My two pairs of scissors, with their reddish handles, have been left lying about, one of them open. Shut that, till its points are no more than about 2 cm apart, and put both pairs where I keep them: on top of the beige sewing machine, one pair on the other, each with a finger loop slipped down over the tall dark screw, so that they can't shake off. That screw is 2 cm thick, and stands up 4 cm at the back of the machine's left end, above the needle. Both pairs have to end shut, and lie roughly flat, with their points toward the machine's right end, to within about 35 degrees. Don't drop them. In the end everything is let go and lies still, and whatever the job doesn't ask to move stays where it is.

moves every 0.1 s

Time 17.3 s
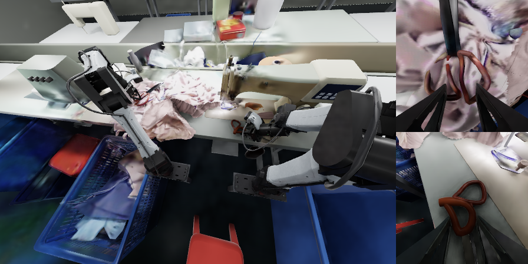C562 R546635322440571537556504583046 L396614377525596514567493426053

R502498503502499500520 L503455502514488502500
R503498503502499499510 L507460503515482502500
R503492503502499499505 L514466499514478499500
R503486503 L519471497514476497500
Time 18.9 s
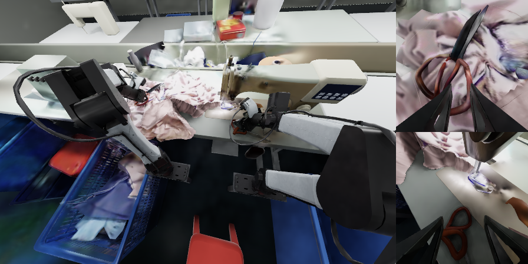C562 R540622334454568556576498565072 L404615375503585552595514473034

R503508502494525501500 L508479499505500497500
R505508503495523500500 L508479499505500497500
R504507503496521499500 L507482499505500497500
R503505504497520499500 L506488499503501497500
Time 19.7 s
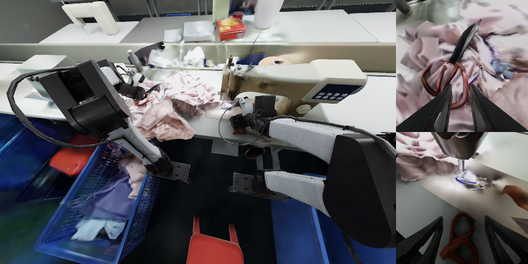C562 R538624338472571565593502537074 L406610374505583556596512473034

R506507497498507498500
R505506497499505498500
R504506497499504498500
R503506496499503498500
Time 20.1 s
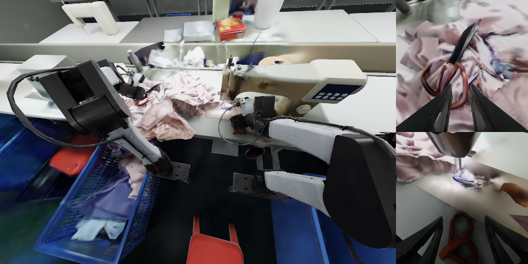C562 R539625338475571566594502533074 L406610374505583556596512473034

R503505497499502498500
R502502499
hold
hold
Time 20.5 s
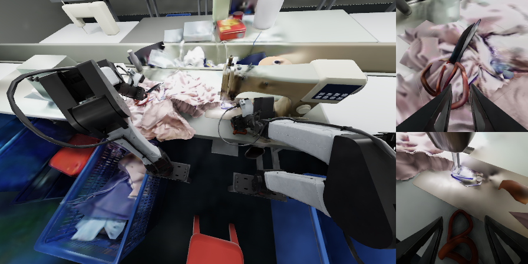C562 R540626337477572565595501532074 L406610374505583556596512473034

hold
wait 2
L501501503500495500500
L503502505500491499500
R498505499500502500500 L504506507500487499500
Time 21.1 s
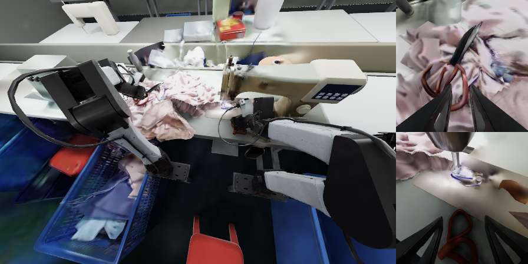C562 R540626337478572566595500532074 L407609376503582557597512477034

R496510499500503500500 L505511505499486498500
R497516497499504500505 L504518499497488498500
R500520497497504500505 L502521496497491498500
R502518497497504500500 L500520495497494499500
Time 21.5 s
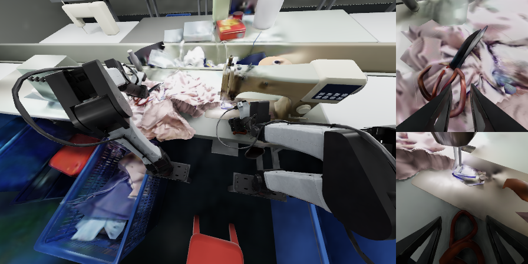C562 R538629337478571567595500530078 L408611378499582558598511486034

R502515498498503500500 L500520495497496499500
R502513498 L501520496497497499500
R502513498 L501522496497498499500
R501511498 L502522495496499499500
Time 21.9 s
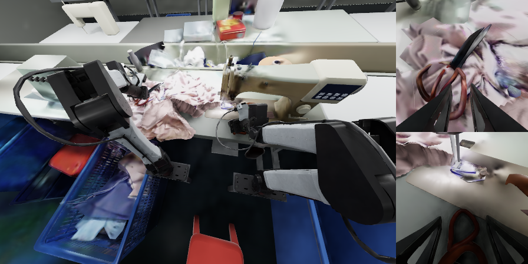C562 R538632337479571568596501529078 L407613378497581559599512488034

R501511498 L502522495496499499500
R501511499 L502522496497499499500
R501510498 L502520496497499499500
R501507498 L502519494496499499500
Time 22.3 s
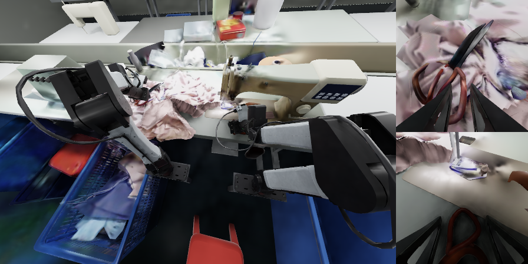C562 R538635337479571568596501529078 L407615378498581558599511488034

R501505499 L502516495496499499500
R501504499 L502515495497499499500
R501504499 L502515495497499499500
R501504499 L502515495497499499500
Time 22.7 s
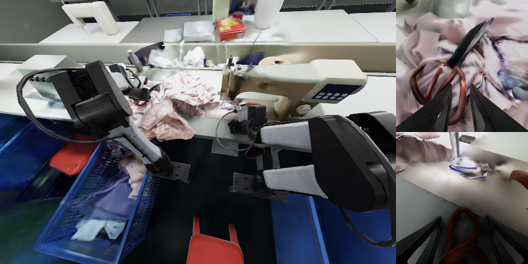C562 R538635337479571567596501528078 L408617378498582558599511488034

R501503499 L502512496497499500500
L501507498
L501506497
L501506497
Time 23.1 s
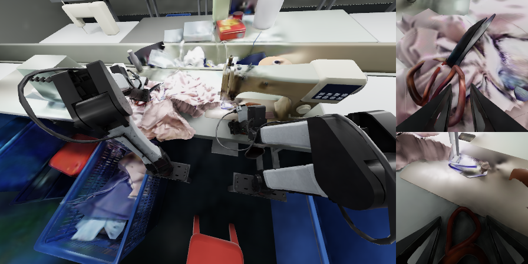C562 R538635337480572567596501528078 L408617378497582557599511489034

L501506497
L501505497
L501505497
L501505497
L502505497
L501505498
L501505497
L501505497
L501505497
L501505497
L501505497
L501505498498500499491
L501505497498500499491
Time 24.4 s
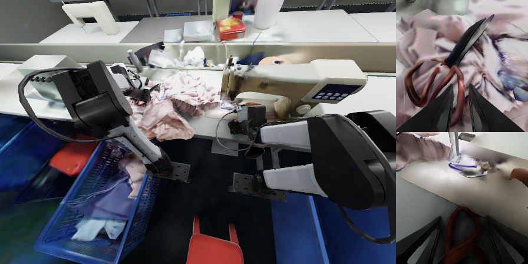C562 R538636337480572567596501528078 L408618378498582557599511488028

L500504497498500500495
L498504497
L498504497
L498504497
L498504497499499500490
L498503497499499500490
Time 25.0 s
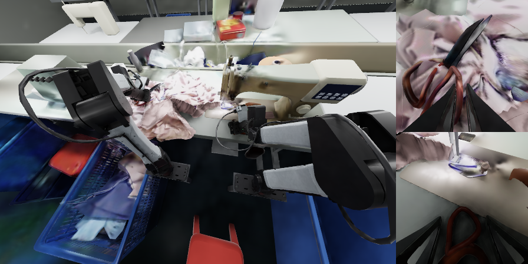C562 R538636337480572567596501528078 L409618378499582557599510488018

L498503497
L498503498
L498503498
L498503498
L498503498499500500493
L499502498499500500493
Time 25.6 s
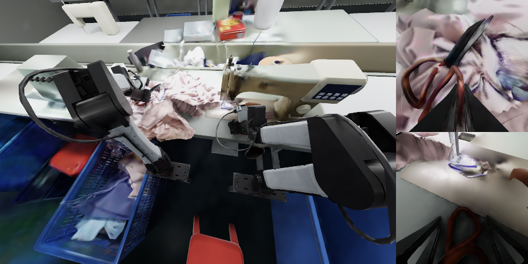C562 R538636337480572567596501528078 L409618378499582557599510488013

L500502499499500500488
L500502499499500500488
L500502499499500500488
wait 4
L499496500
L499490501
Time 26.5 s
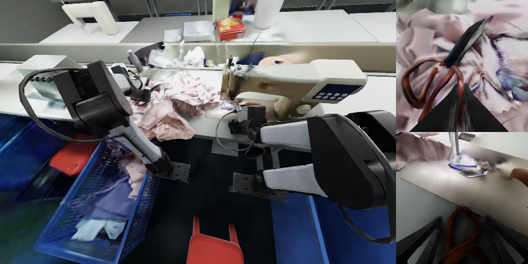C562 R538636337480572567596501528078 L409618378499582557599510488013

L498482502503500500490
L498473504507501500490
L498464505514502499490
L499455505519502499490
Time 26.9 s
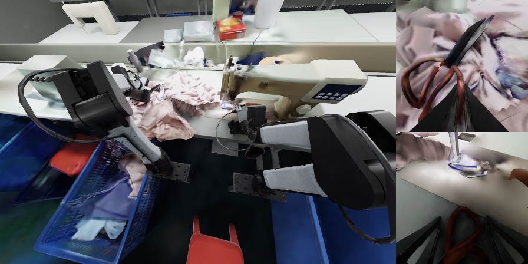C562 R538636337480572567596501528078 L409618377499582557599509488013

L499450505522503498490
L500444509524503498490
L501445513522504499490
L503447514519504499490
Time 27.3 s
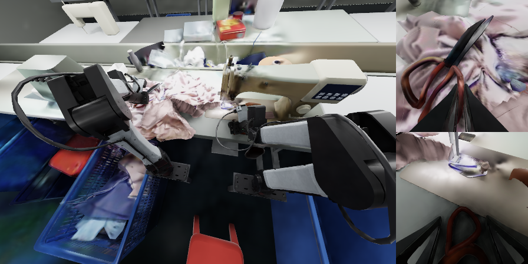C562 R538636337480572567596501528078 L408617374499578563599509490013

L503447515518504500490
L503448515518504500490
L503448515517504500490
L503448515517504500490
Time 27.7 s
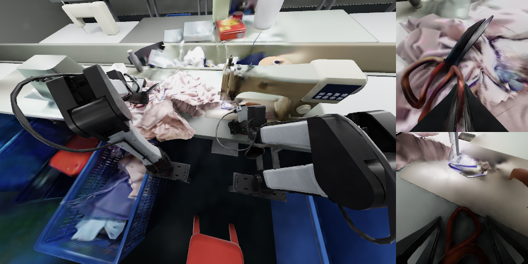C562 R538636337480572567596501528078 L408615375500576565599508491013

L503451515516504501490
L502459513513504501490
L502472510508503501490
L500483508505502501490
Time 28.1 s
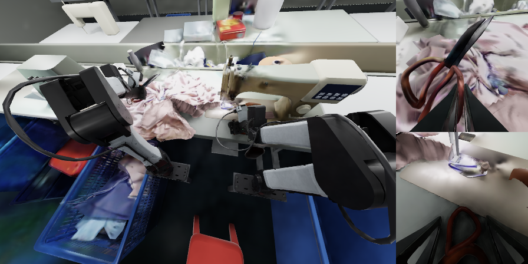C562 R538636337480572567596501528078 L409606377502569572599509489013

L499491505503501501490
L499495502
L499496501
L498497501
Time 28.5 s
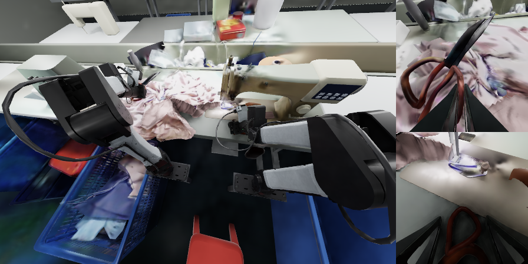C562 R538636337480572567596501528078 L409605378503568574599509488013

L498498501
hold
hold
hold
L513494495499503499490
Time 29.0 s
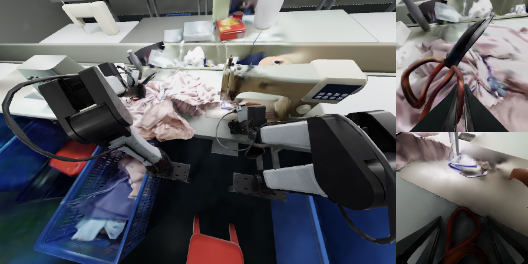C562 R538636337480572567596501528078 L409604378503567574599509488013

L526488490499506496490
L525489491499506497490
L531488492500508496490
L540493490498510494490
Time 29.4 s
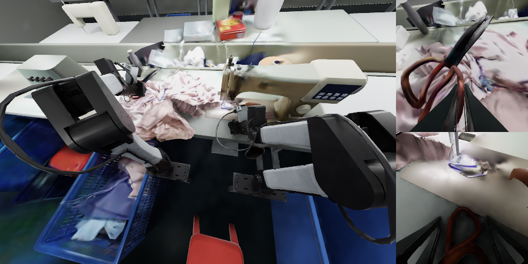C562 R538636337480572567596501528078 L414598375506567574599507485013

L548492487497511493490
L550489487498512494490
L549490485497512494490
L548492485497511494490
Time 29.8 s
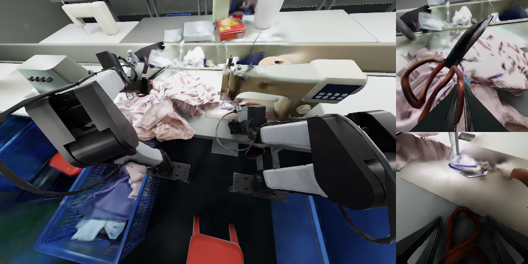C562 R538636337480572567596501528078 L427592371517567572596503474013

L536497489497508495490
L536496489497508496490
L539497487496509496490
L545494485496510497490
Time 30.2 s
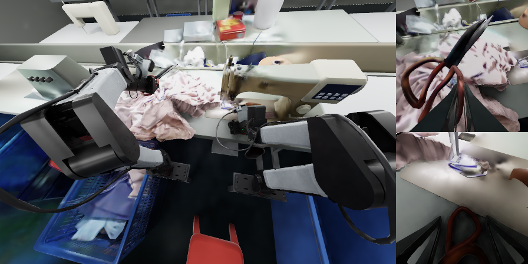C562 R538636337480572567596501528078 L438588367525567570594501466013

L534494489498508498490
L533493490498508498490
L535493489497508498490
L543490487497509498490
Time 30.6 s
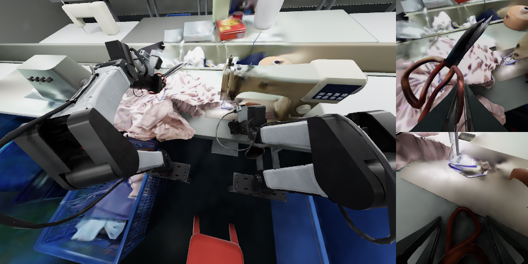C562 R538636337480572567596501528078 L449584363532567567590500457013

L532492490498507499490
L530491490498506499490
L532493489497506500490
L540492487496508500490
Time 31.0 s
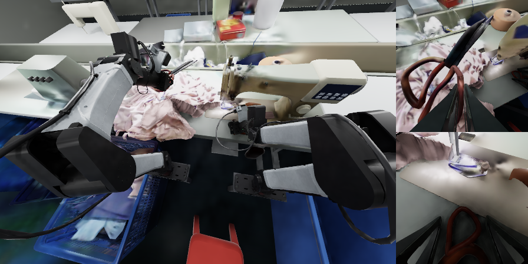C562 R538636337480572567596501528078 L461578359539566564586500449013

L530494490497506500490
L528493491497505500490
L530494489496505500490
L538492487496507500490
